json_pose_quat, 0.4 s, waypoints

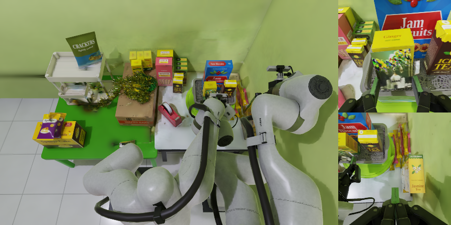R 294 -395 405, 47 0 -88, 0 -100 0, 0. L 404 -205 222, 89 2 -45, 1 -100 -3, 61. Camera -176 17 1143, 47 1 -88, 0 -100 -1
{"right": {"position": [0.294, -0.395, 0.405], "rotation": [0.001, 0.970, 0.001, 0.242], "gripper": 0.000}, "left": {"position": [0.404, -0.205, 0.222], "rotation": [0.014, -0.850, 0.004, -0.526], "gripper": 0.061}}

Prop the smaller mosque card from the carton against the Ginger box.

{"left": {"position": [0.412, -0.204, 0.213], "rotation": [0.011, -0.854, 0.005, -0.520], "gripper": 0.046}}
